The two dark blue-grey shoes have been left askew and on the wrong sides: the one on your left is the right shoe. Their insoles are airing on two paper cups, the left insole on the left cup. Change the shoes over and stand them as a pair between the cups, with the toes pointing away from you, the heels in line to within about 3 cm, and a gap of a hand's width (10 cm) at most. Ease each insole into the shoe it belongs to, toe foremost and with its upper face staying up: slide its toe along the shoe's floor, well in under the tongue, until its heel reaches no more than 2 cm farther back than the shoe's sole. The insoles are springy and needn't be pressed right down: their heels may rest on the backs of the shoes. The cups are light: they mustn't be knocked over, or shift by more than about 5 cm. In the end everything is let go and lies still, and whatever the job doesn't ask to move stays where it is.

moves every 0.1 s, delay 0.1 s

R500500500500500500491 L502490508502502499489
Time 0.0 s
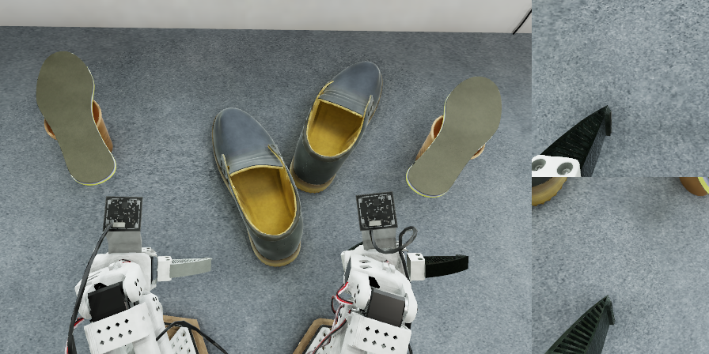C565 R541624284522579558596472502110 L461630282483588545599515507111

R500500501500500500491 L503480516504503499489
R500500501500500500484 L509463530508505497467
R501499500501500499489 L514451539510507495473
R501499501501500499484 L522447544511509495460
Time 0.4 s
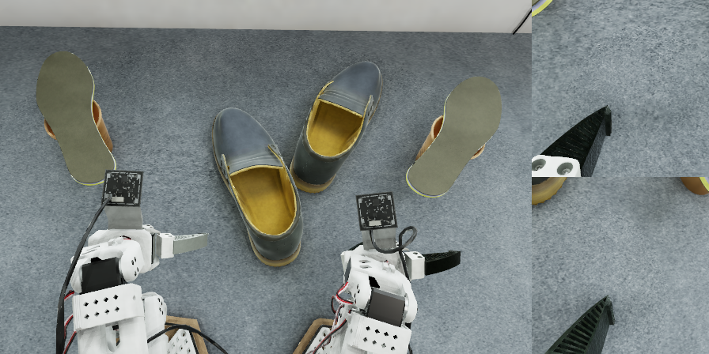C565 R541624284522579557596472502095 L465617291492585552600509501077

R500499501501500500489 L528449545511511494474
R500500500500500500484 L541461544509515494472
R500500500500500500489 L550472542508519495485
R500499500500500500484 L559487534506522497490
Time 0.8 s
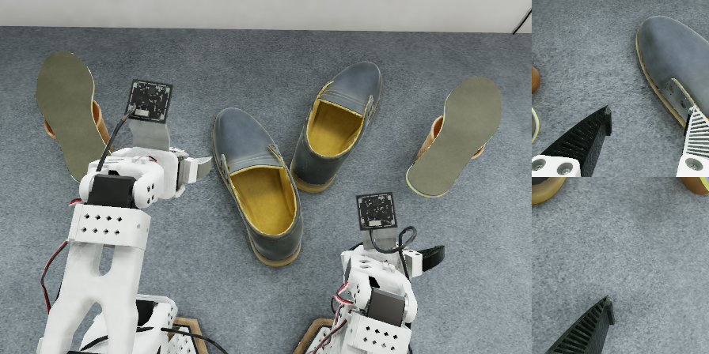C565 R541624284522579557596472502079 L479602307508579560599502484045

R500500500500500500489 L564494528506523498500
R500500500500500500484 L567500518504523498500
R500499500501500500489 L568501512504521498500
R500500500500500500484 L563507503503519498500
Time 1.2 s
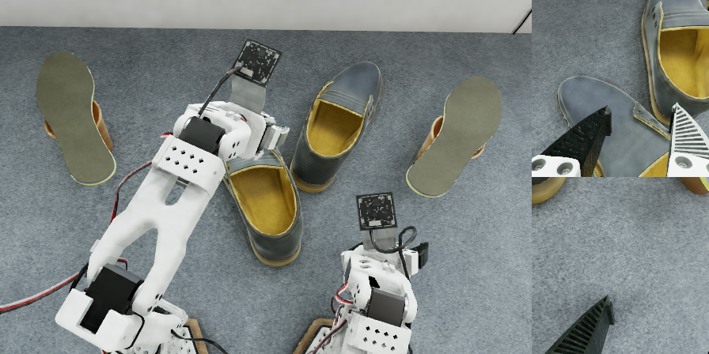C565 R541624284522579557596472502059 L510601316533576557586501449039

R500500500500500500489 L558511496503517498500
R500500500500500500484 L540510495501512499500
R500500500500500500489 L525507496501507500500
R500500500500500500493 L510502500501503499500
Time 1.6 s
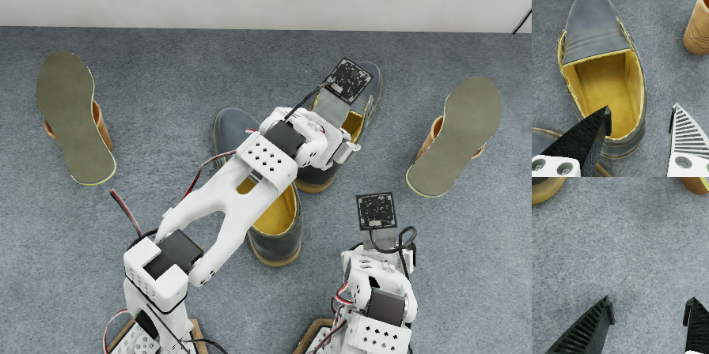C565 R541624284522579557596472502043 L528605314544574550575500434039

L502501501
L499499503
L499499503
L499498503
L498499504
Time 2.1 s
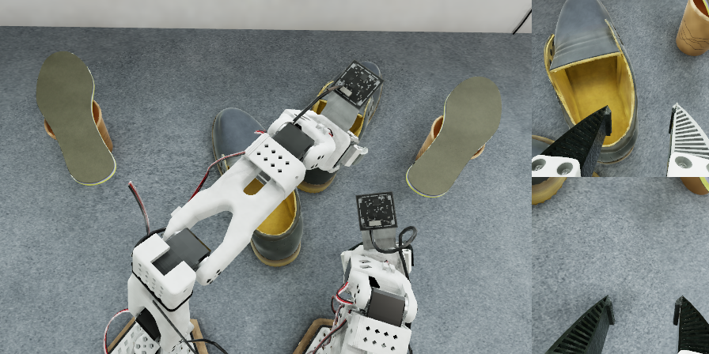C565 R541624284522579557596472502040 L529606313545574550574500433039

L499499503
hold
hold
hold
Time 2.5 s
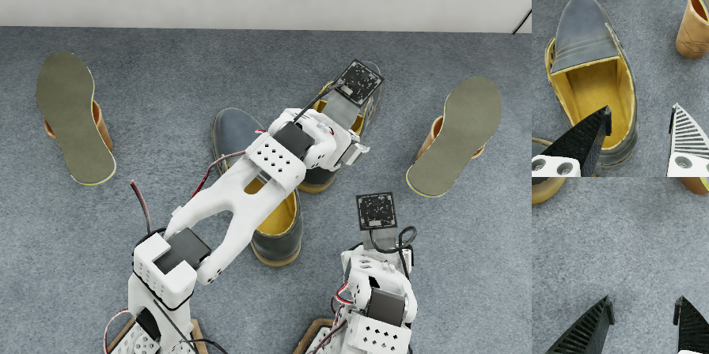C565 R541624284522579557596472502040 L530605313545574550574500433039

hold
L504512505
L508524509500501501500
L512532509
L515531510501502500500
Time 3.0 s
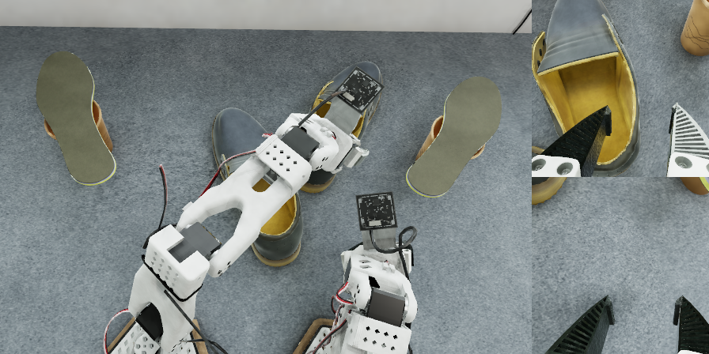C565 R541624284522579557596472502040 L533614316545574550574500433039

L513526506501502500493
L512519502501502499493
L508508500501502499463
L504502499500501500467
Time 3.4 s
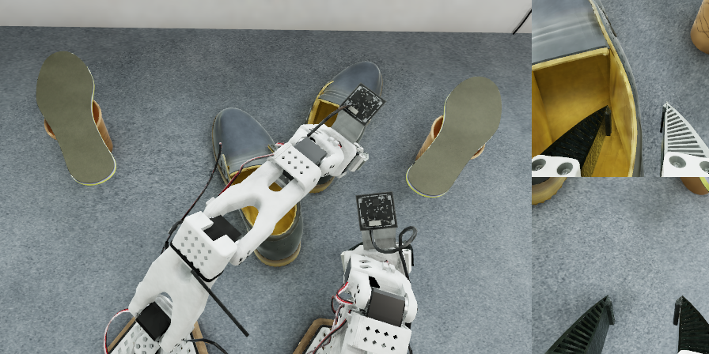C565 R541624284522579557596472502040 L536622319546574550573500432027

L502500499500500500480
L497500503
L498500503
L498500502
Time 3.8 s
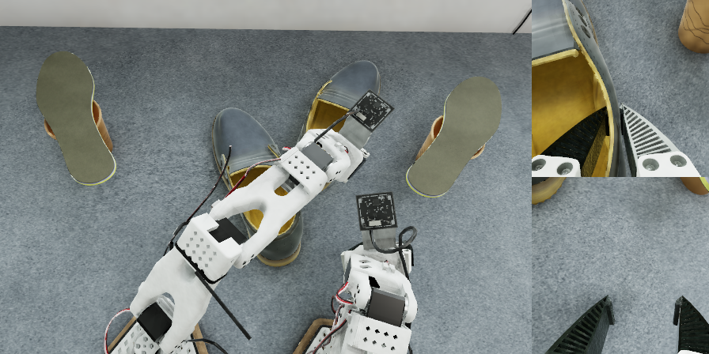C565 R541624284522579557596472502040 L538622317547574548571501430005

L498500502
L498500502
L498500502
L499500502
L499500501
hold
L501489499500501500496
L503478497
L504460496505502496496
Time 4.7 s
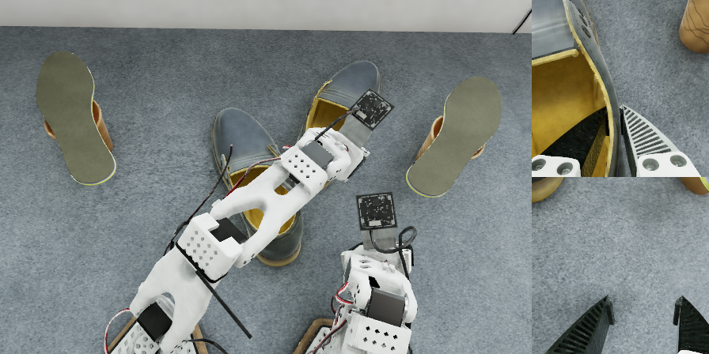C565 R541624284522579557596472502040 L538621317546575547571501430005

L506446493509503491496
L503432491513503488496
L500422493516502485497
R494486505503502505500 L488420496516498485497
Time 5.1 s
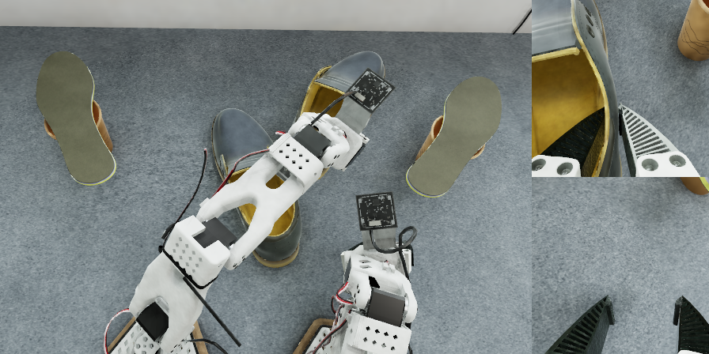C565 R541624284522579557596472502040 L535610317547573550573500431004

R488473510505505511500 L477427499514495487497
R476459516505504518500 L462447507509490493497
R467451518504504523500 L452464513504486497497
R452469517499489517500 L448477513501484500497
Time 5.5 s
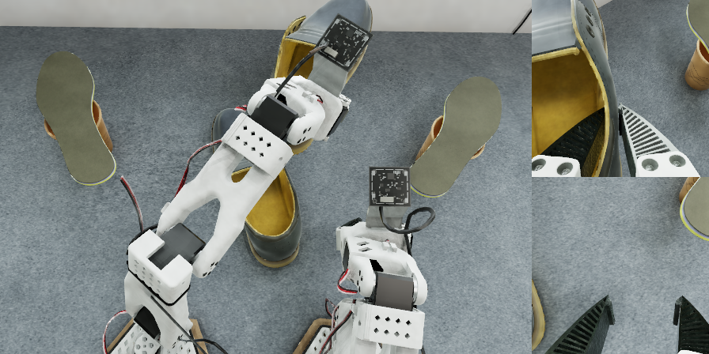C565 R535610289511577563599491493040 L523593320544567560581500441004

R442492515493475510500 L449482510499484501497
R453504508493477504500 L452484505498485502497
R468506503496483501500 L453487503498486502497
R485505500498492500500 L468486500502490501497
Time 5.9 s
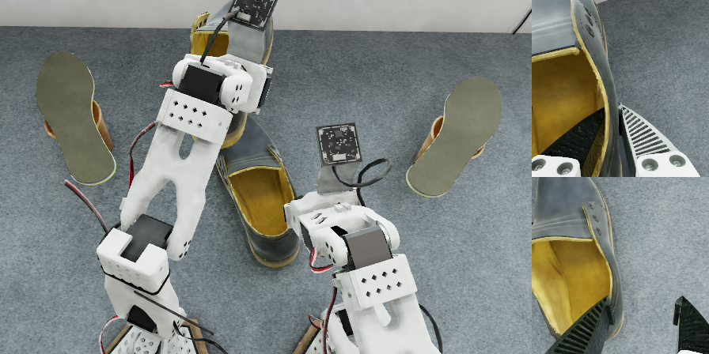C565 R516607293485582556598504519040 L499593325522577560594500465004

R495502500 L482485498504495500497
L496484496506500499497
L503485496506502499497
L505484497507503499497
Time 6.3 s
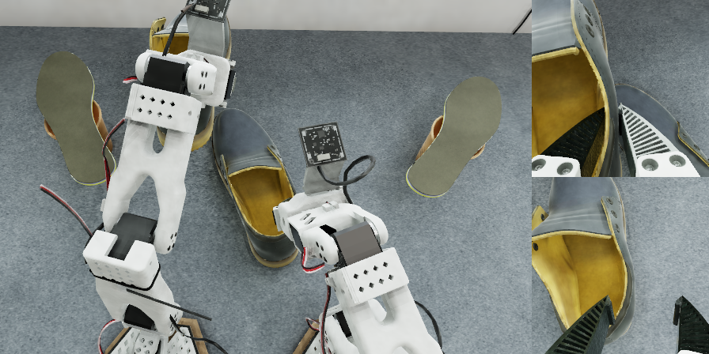C565 R514607293483582554597504524040 L491593326515580558597500474004

L505483498507503499497
L505483498507502499497
L506484498508503498497
L504489498505502499497
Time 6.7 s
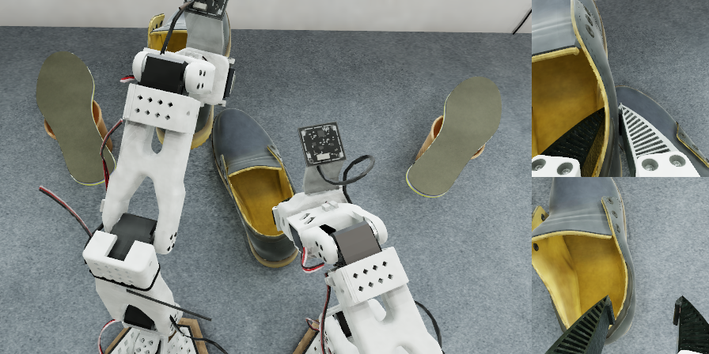C565 R513607293483582554597505524040 L491592325516578560597500474004

L503493499503501499497
L502496499
L501498500
hold
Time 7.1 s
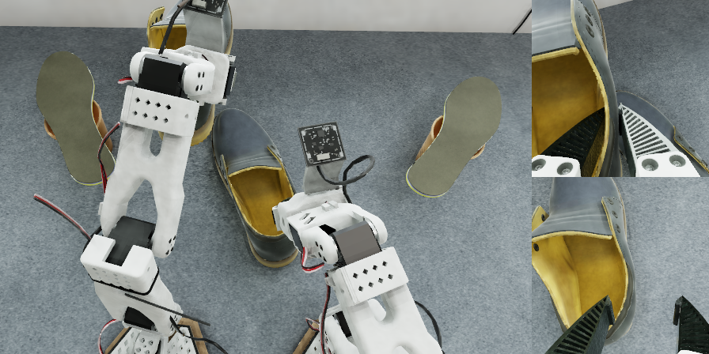C565 R513607293483582554597505524040 L491590325517576562596501473004

hold
hold
hold
R498510505500501501500
R496521509
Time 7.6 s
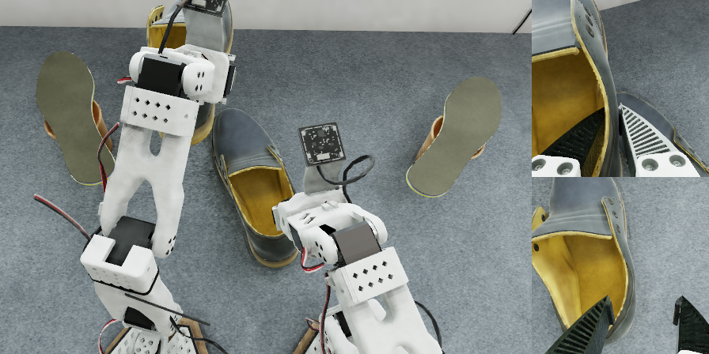C565 R513607294482581556597505524040 L491589325517576563596501474004

R498531509497502500500
R500534510497503500500
R504529508497503498493
R507524505497502497493
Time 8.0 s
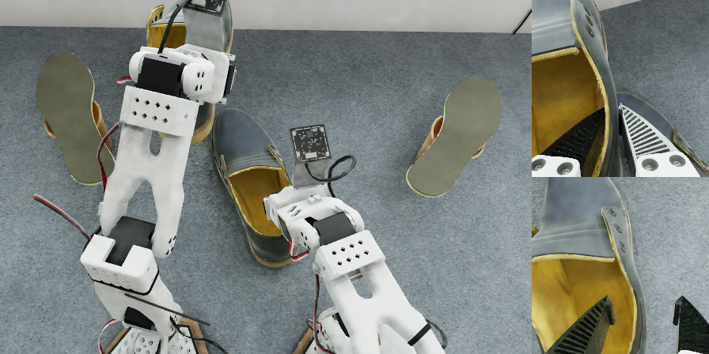C565 R511617299481580557597507522039 L491589325517576563596501474004

R505513503498501498463
R504506499498501499466
R503502499499501499478
R500501498499499499494
